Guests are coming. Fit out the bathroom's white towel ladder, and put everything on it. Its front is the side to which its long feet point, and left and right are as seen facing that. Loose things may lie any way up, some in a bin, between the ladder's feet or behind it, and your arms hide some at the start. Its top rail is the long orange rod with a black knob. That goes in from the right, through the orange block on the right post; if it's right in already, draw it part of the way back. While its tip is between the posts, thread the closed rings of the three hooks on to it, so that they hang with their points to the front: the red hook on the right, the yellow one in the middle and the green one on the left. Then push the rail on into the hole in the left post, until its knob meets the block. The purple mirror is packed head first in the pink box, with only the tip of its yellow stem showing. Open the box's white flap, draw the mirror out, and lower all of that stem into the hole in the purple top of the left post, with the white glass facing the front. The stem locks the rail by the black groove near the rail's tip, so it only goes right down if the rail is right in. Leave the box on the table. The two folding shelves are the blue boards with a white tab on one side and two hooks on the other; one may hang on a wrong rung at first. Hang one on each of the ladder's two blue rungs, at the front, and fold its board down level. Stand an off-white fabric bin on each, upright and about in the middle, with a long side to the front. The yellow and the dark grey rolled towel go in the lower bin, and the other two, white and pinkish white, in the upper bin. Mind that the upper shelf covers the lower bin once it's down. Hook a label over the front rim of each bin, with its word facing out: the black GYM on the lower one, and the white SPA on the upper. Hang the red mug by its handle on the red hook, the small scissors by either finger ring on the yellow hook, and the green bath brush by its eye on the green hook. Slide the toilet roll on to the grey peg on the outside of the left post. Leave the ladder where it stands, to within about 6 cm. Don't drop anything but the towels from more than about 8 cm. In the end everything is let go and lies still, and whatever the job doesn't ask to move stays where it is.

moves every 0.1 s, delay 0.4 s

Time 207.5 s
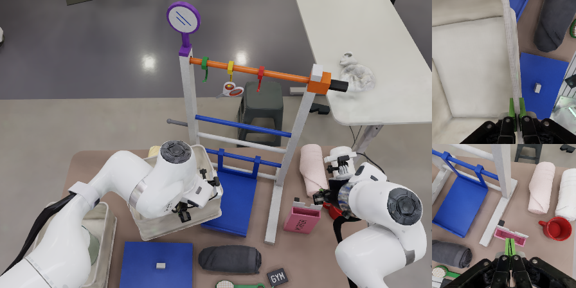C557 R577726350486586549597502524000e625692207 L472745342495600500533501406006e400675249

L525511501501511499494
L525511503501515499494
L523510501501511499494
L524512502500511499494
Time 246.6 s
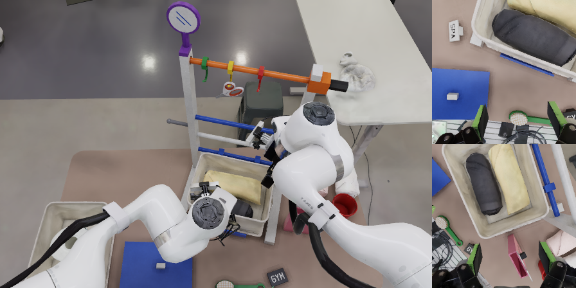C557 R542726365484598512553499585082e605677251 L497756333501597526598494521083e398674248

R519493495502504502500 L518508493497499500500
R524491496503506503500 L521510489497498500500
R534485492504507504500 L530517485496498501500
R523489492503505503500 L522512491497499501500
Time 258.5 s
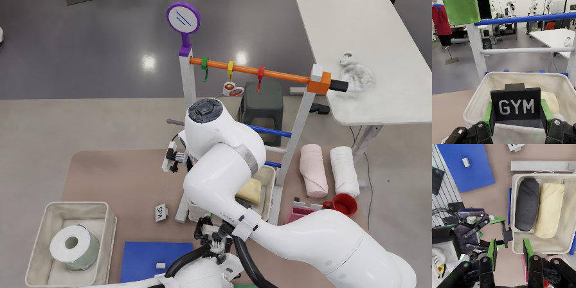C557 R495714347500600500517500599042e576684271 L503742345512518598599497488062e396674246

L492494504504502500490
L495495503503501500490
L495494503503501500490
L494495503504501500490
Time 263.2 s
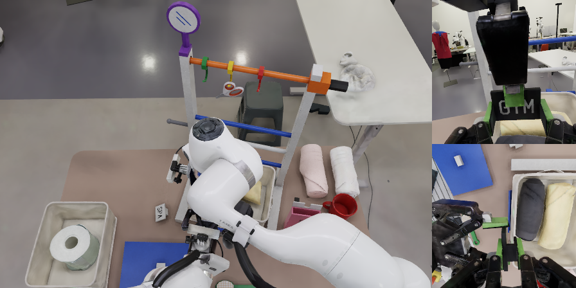C557 R496732348499600499517501599021e581681267 L496734349518500598598500482065e389674244

hold
hold
hold
hold
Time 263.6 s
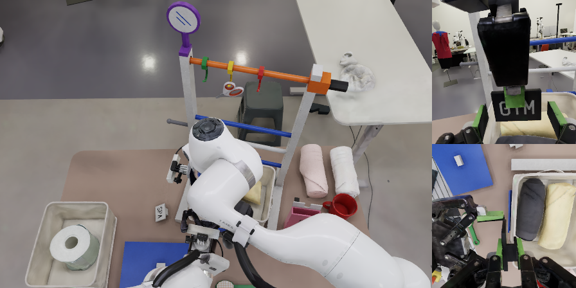C557 R496732348500600499517501598021e581681267 L496734349517500598598500483083e388675243

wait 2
L497501485
L494500470
L491499461
L484493468497499501500
L479490474493498503500
L484490483494499503500
L481488493492500503500
L475489503488499505500
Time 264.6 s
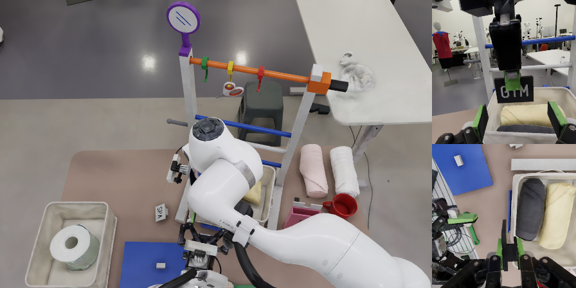C557 R496732348499600499517501598021e581681267 L494734338517501598598500483083e383675240

L475483503488499504500
R503504500500501500490 L475482501490500504500
R507507500 L474489502490500505500
R508509500500502500490 L472486503488501504500
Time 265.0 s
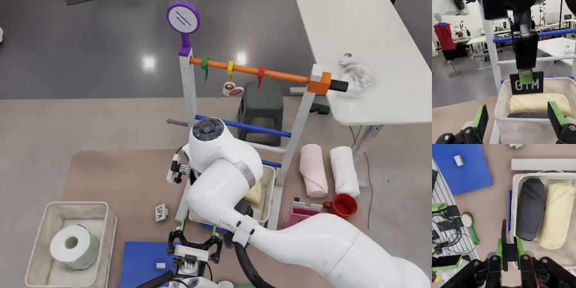C557 R496732348500600499517501598021e581681267 L486730332515513598599503485083e370679235

R509519500 L469483503489502503500
R510530500500502500490 L470488504490502503500
R512537500501502500490 L470489505490502502500e476519493
R512533499501502501490 L469488505490503502500e476521492
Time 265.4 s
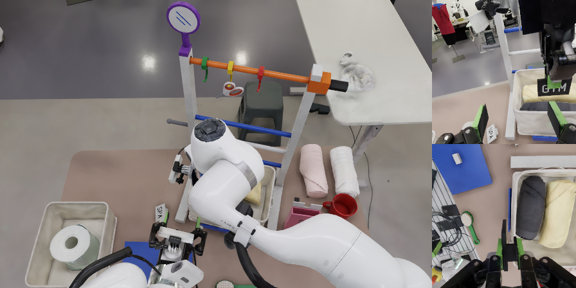C557 R497733348500600499518501598021e581681266 L476724333512527596599507486083e358684232

R512531498501502501490 L467488506492503502500
R512533499501502500490 L467490507492503501500
R506520499 L467492507493503501500
R501506500 L467492507493504501500
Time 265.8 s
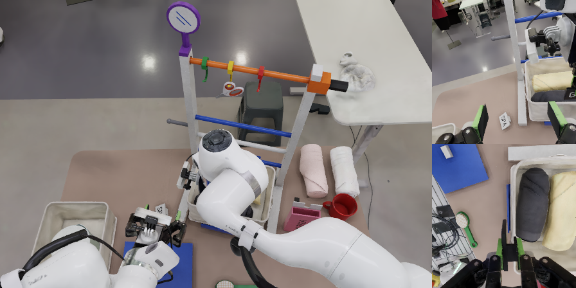C557 R502745348501600499522501598021e585680264 L462717335513543589598508482083e344694230

R499496500 L467494506494504500500
L467495506495504499500e483524493
L467496506496504499500e485524491
L468497506496504500500
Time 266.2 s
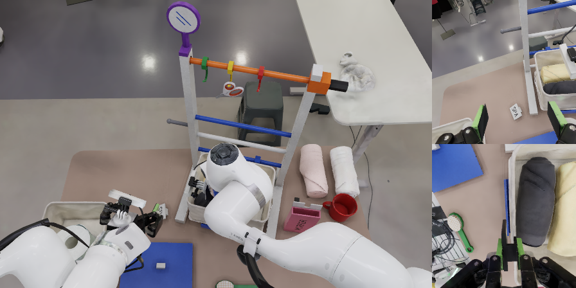C557 R506756348501600500524500597021e588679261 L447712338515553583597508477083e335703228

L480498503497503500500
L485499502498503500500
L487500502499503500500
L483499503
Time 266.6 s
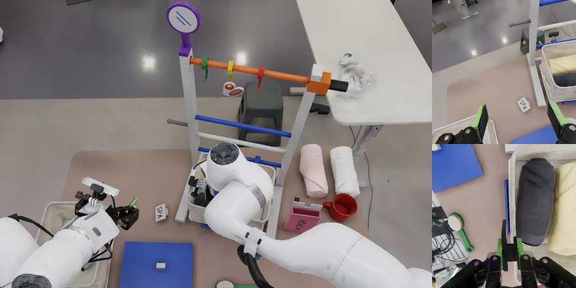C557 R506755348500600500524500597021e588679261 L433710341520559578596505472083e328712226

L486500502499502499500
L490500501
L492500501499501499500e500504494
L492500501e500504493
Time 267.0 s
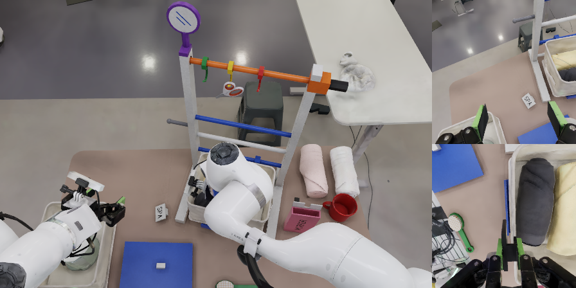C557 R506755348500600500524500597021e588679261 L426710342523561576595505468083e325718225

L492500502499501499500
L493500502
L493500501499502500500
L496500500
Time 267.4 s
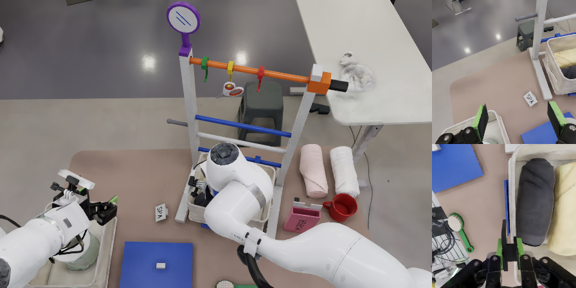C557 R506755348500600500524500597021e588679261 L422710342524562575594503466083e324721225

hold
hold
hold
hold
